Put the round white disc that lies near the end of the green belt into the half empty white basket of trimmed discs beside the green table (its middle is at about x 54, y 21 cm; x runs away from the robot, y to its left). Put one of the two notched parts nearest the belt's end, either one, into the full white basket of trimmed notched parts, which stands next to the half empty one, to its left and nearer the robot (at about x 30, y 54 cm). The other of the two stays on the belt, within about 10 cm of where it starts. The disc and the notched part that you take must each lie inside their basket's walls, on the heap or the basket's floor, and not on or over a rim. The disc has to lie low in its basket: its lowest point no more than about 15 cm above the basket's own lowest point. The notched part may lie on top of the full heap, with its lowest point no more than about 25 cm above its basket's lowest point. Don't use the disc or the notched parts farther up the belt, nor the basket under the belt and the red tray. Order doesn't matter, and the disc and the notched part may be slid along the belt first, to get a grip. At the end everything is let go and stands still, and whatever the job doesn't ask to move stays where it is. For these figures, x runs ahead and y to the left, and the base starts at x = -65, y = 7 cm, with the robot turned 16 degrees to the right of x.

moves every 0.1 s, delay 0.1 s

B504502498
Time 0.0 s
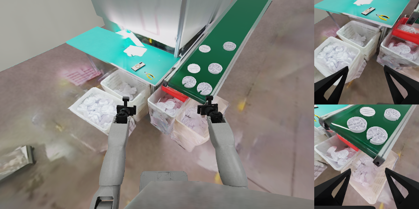C558 R592684359510562578599486499089e582653208 L445686359492563577599512500089e455653208 E500558

R499503497 B509503501
R499503497 B514505501
R499503498 B517506501
B518507502
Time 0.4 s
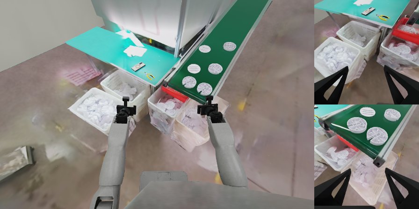C558 R592684359510562578599486499089e582653208 L445686359492563577599512500089e455653208 E500558

B519507502
B519507502
B519507502
B519507502
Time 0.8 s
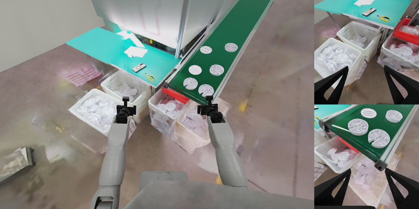C558 R592684359510562578599486499089e582653208 L445686359492563577599512500089e455653208 E500558

B518507502
B518507502
B518507502
B518507502
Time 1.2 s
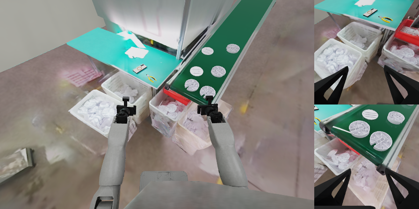C558 R592684359510562578599486499089e582653208 L445686359492563577599512500089e455653208 E500558

B519507502
B519507502
B519507502
B519507502
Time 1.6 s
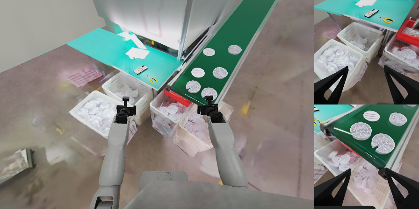C558 R592684359510562578599486499089e582653208 L445686359492563577599512500089e455653208 E500558

B518507502
B518507502
B518507502
B518507502
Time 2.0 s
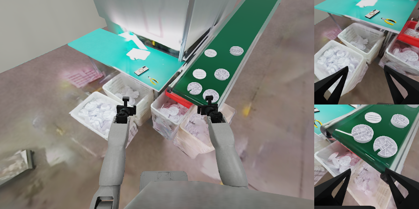C558 R592684359510562578599486499089e582653208 L445686359492563577599512500089e455653208 E500558

B519507502
B519507502
B519507503
B519507502
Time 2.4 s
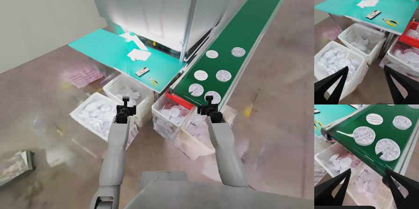C558 R592684359510562578599486499089e582653208 L445686359492563577599512500089e455653208 E500558

B518507502
B518507502
B518507502
B518507502
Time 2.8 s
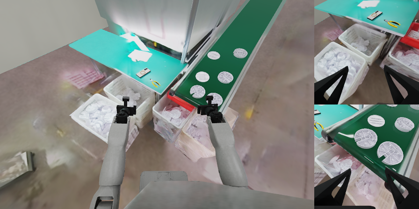C558 R592684359510562578599486499089e582653208 L445686359492563577599512500089e455653208 E500558

B519507502
B519507502
B519507502
B519507502
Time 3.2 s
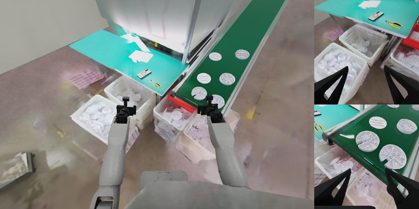C558 R592684359510562578599486499089e582653208 L445686359492563577599512500089e455653208 E500558

B518507503
B518507503
B518507502
B519507502
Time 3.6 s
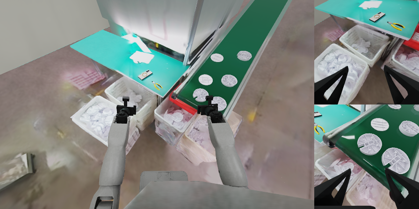C558 R592684359510562578599486499089e582653208 L445686359492563577599512500089e455653208 E500558

B519507502
B519507502
B519507502
B518507502
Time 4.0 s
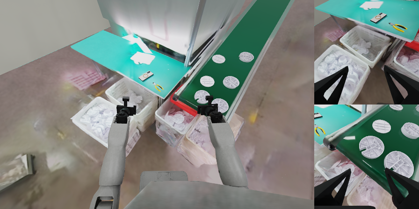C558 R592684359510562578599486499089e582653208 L445686359492563577599512500089e455653208 E500558

B518507502
B518507502
B519507502
B519507502
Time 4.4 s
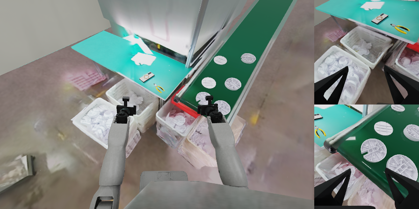C558 R592684359510562578599486499089e582653208 L445686359492563577599512500089e455653208 E500558

B519507502
B519507502
B518507502
B518507502
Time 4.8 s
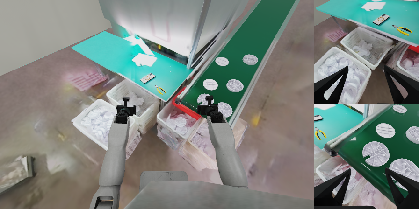C558 R592684359510562578599486499089e582653208 L445686359492563577599512500089e455653208 E500558

B518507502
B519507503
B519507502
B519507502
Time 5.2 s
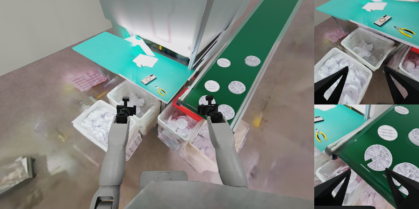C558 R592684359510562578599486499089e582653208 L445686359492563577599512500089e455653208 E500558

B519507502
B518507502
B518507502
B518507502
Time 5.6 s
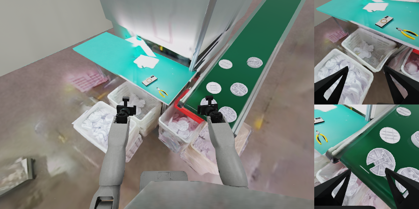C558 R592684359510562578599486499089e582653208 L445686359492563577599512500089e455653208 E500558

B519507502
B519507503
B519507502
B519507502
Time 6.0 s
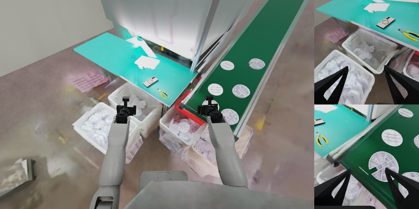C558 R592684359510562578599486499089e582653208 L445686359492563577599512500089e455653208 E500558

B519507502
B518507502
B518507502
B518507502
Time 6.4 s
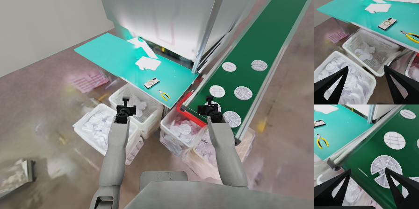C558 R592684359510562578599486499089e582653208 L445686359492563577599512500089e455653208 E500558

B518507503
B519507503
B519507502
B519507502
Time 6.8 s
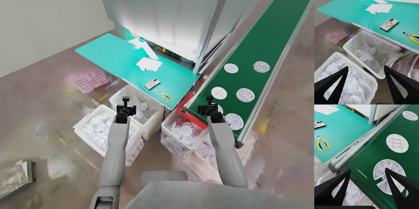C558 R592684359510562578599486499089e582653208 L445686359492563577599512500089e455653208 E500558

B519507502
B519507502
B518507502
B518507502
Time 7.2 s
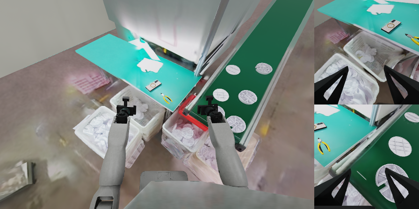C558 R592684359510562578599486499089e582653208 L445686359492563577599512500089e455653208 E500558

B518507502
B519507502
B519507502
B519507502
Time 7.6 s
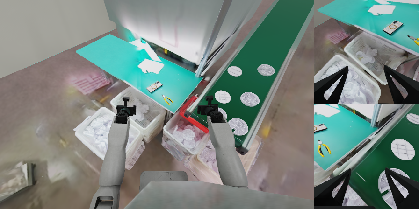C558 R592684359510562578599486499089e582653208 L445686359492563577599512500089e455653208 E500558

B519507502
B518507502
B518507503
B518507503
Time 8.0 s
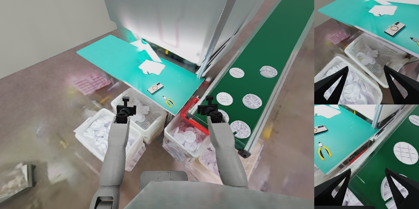C558 R592684359510562578599486499089e582653208 L445686359492563577599512500089e455653208 E500558

B519507502
B519507502
B519507502
B519507502
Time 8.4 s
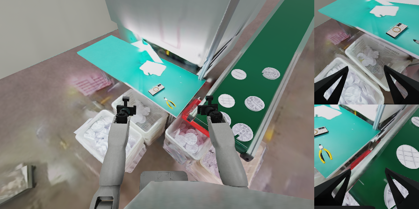C558 R592684359510562578599486499089e582653208 L445686359492563577599512500089e455653208 E500558

B519507502
B519507502
B519507502
B518507502
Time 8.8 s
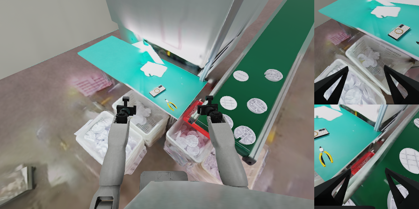C558 R592684359510562578599486499089e582653208 L445686359492563577599512500089e455653208 E500558

B514505502
B509503501
B505502500
hold
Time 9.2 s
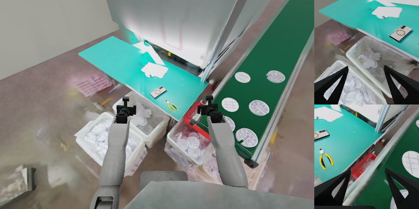C558 R592684359510562578599486499089e582653208 L445686359492563577599512500089e455653208 E500558

hold
R505500498500502501500 L514501494504503503472
R509501496499504501500 L527501487507507506472
R516502493498507502500 L548506475511512510484
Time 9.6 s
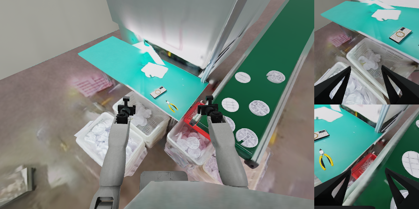C558 R593684359511562578599486497089e581653208 L447684359492559580599515499068e455652206 E500558

R517503491498509503500 L557509467513515513500
R518503491498509503500 L560509464514515514500
R516503491498509504500 L557508465514515514500
R517503491498509504500 L557505467515515514500
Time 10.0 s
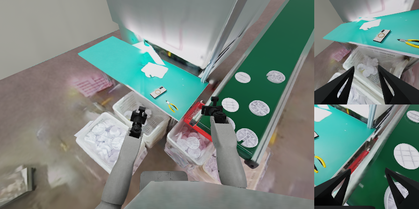C558 R602685356518565574598489486089e577653208 L472687347501542591593534484059e453651192 E500558

R518502491498510503500 L558505468515515514500
R517503491498509503500 L557505468515515514500
R516502492498509504500e494500502 L558508468515515515500
R517502492498509504500e497500502 L558507469515515515500
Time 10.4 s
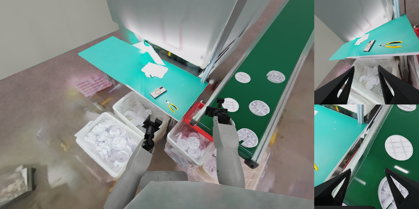C558 R610686351525568569596493473089e573653208 L497686336515521597579557476059e449650185 E500558

R519501492498509503500 L558508469514516514500
R522501492498509502500 L558506470515516514500
R517501493498509504500 L557505472516515514500
R506501497499505503500e498500503 L533503486509508508500e494502513
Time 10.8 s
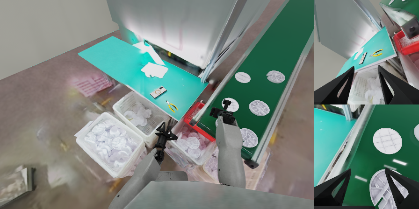C558 R619687347531571563592495461089e571653209 L522689322534505594559577475059e447649185 E500558

R508501497499505502500e501500502 L534503485509509508500
R506500498500503501500e503500501 L519501492507506506500e491501515
R507499498e501500501 L507502499503503503500e488500515
Re500500500 L497501503e486499514
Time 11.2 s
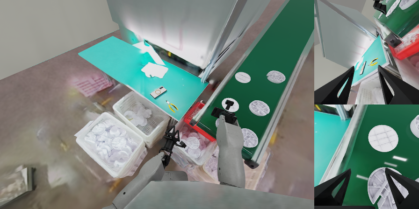C558 R622687346533572560589497455089e570653210 L535689316544498590550584477059e445650190 E500558

R507501497499504502500 L520502490507506507500
R508501497499504502500e499500503 L521502491507506507500e494501516
R504500499e501500502 L512503495503503503500e493500515
R505502498499503502500 L524501491507505506500
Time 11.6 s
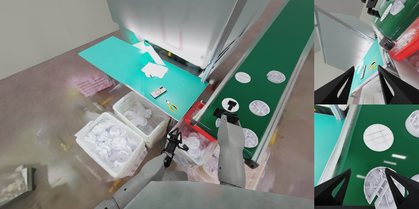C558 R625687345535573558587497451089e569653211 L541691312549496587543588479059e442650196 E500558

R507502497499503501500e500500502 L521500491507506506500e497501518
R504501499e501500501 L510501498503503503500e493500518
R506501498500503502500 L523501491507506506500
R507502497500504502500e500500503 L521501492507506507500e499500519
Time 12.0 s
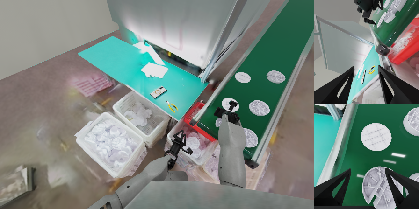C558 R627688344536574557586498449089e569653212 L549691308555493583537592483059e441650201 E500558

R504501499e501500502 L510501498503503503500e496499518
R506502498499503501500 L523501494506505504500
R507502497499503501500e500500503 L522501493507505505500e504501518
R513501495498506502500 L536503488508508508500
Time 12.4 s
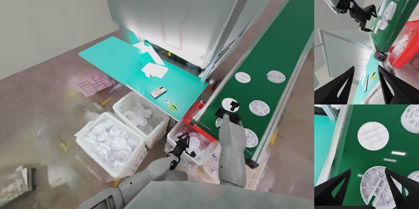C558 R630688343538575554583499444089e569653212 L557692305562491578529595489059e441650208 E500558

R508501497499504502500e501500504 L525500494506505505500e507501519
R511501497499506502500e502500505 L538500492508507505500
R506501498500503502500e502500503 L524500497505503503500e511501519
R513502495499505501500 L535502495506505506500
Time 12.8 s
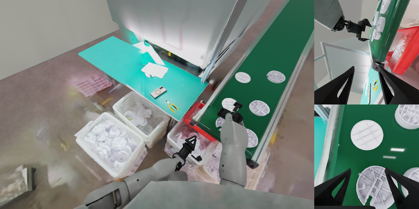C558 R633689341539577550579500439089e569653214 L569693300569489571520598495059e445651215 E500558

R509501497499504501500e502500504 L525499496505504504500e511500518
R511501496498506502500e504500506 L535501495507506505500
R513503495498507503500 L547503492508508507500
R513501496499505501500e502500506 L535503495506505505500e523499519
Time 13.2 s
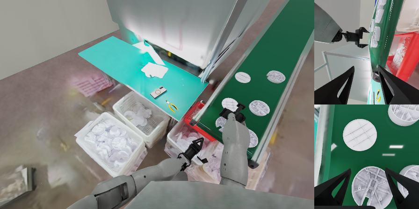C558 R638690339541579546574501433089e569653216 L581694297575489565512599502059e451651222 E500558

R510500498500504501500 L530496497504504502500
R506501498499504502500 L528497497505504503500
R505501498499503501500e508500500 L517503499504503503500
Re509500498 L507502500
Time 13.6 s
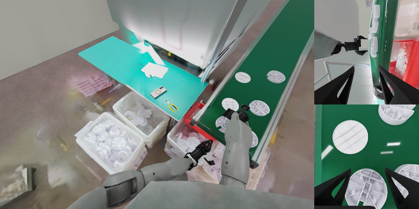C558 R643690337543580542569500428089e570652218 L593695294580489559508599508059e459651228 E500558

R500500502 L502499500
R504501498
R501501498
R501501498
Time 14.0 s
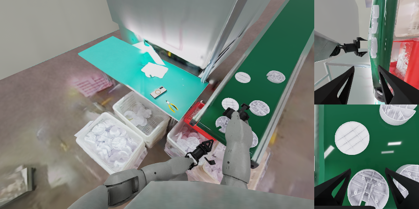C558 R642689338542580543570502428089e572652218 L594695295580489559507599509059e460651228 E500558

R501501499
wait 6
R503508502 L506506504
R505514504 L512513509
R507520506 L521519514
R507521507e524499499 L527518517
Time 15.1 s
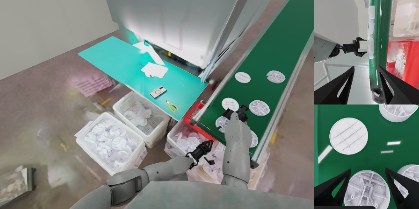C558 R644694338543580541569500428089e573652218 L596700296581489558507599509059e465651229 E500558

R504514506e523499497 L521510514
R505503502e515499497 L511500508e514497506
R508502499 L510498508
R501503501e504500499 L505502509e508497510
